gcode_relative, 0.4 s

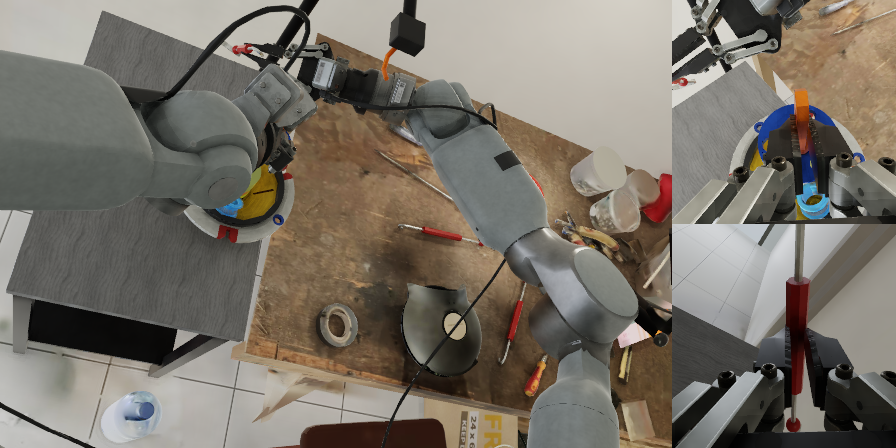R 655 86 207, 15 96 -25, 82 2 58, 12. L 510 35 253, 57 -41 -71, -59 -81 0, 6. Camera 82 235 926, 40 -37 -84, 11 -89 44

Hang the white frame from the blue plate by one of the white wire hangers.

T1 G91 G1 X-18.4 Y-12.1 Z-7.7 A12.4 B10.9 C-0.9 S0.0
T2 G91 G1 X0.0 Y0.0 Z0.0 A0.0 B0.0 C0.0 S0.0
